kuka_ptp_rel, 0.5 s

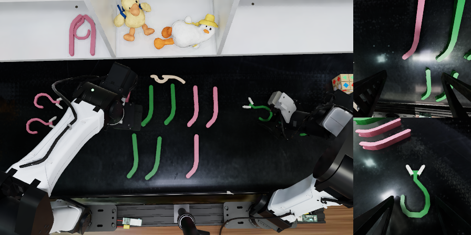R joints -33 107 47 -30 -45 -90, 291 -301 14, 39 59 -71, 82 -57 -2, 67. L joints -24 91 61 -55 -5 -20, 268 140 84, 11 4 -99, -8 -100 -5, 91. Camera 67 -9 891, 24 -2 -97, -2 -100 1

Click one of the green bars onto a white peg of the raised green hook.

R: PTP_REL {A1 -0.05, A2 0.02, A3 0.00, A4 0.00, A5 -0.11, A6 0.00}
R: GRIP(67.5)
L: PTP_REL {A1 -9.22, A2 7.52, A3 4.04, A4 -7.41, A5 5.02, A6 -9.04}
L: GRIP(92.0)
